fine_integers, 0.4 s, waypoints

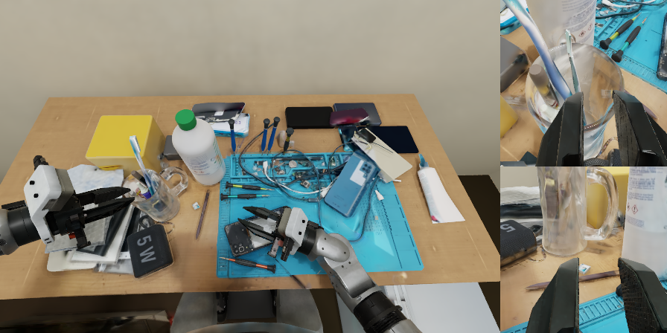R 200 -1 94, 42 91 -1, 91 -42 -1, 20. L 225 204 158, 49 -72 -49, -82 -57 2, 15. Camera 100 1 501, 46 -3 -89, -3 -100 2
19978,-66,9432,-15318,-9721,-15025,1953,22465,20371,15788,20987,-10833,12167,1542

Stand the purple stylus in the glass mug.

19972,-58,9449,-15325,-9740,-15015,2032,21514,23205,19513,20752,-10932,12764,2042
